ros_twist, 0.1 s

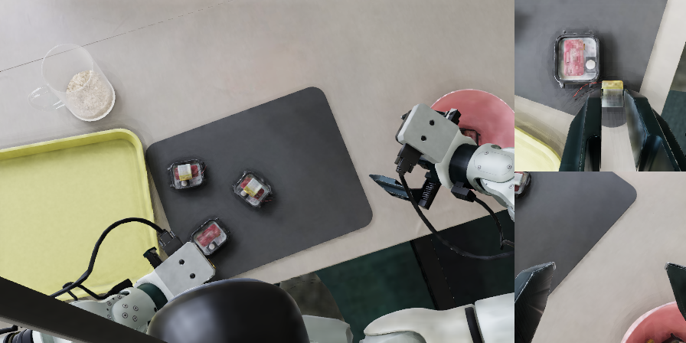R 229 -229 79, 48 52 -71, 73 -68 -1, 81. L 138 41 22, 27 -57 -78, -90 -44 0, 15. Camera 78 -18 946, 18 -4 -98, -23 -97 0

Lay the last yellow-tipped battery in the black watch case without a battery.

right_twist: {linear: {x: 0.000, y: 0.000, z: 0.000}, angular: {x: 0.00, y: 0.00, z: 0.00}}
right_gripper: {position: 0.082}
left_twist: {linear: {x: 0.049, y: 0.011, z: 0.044}, angular: {x: -0.01, y: -0.02, z: 0.05}}
left_gripper: {position: 0.008}
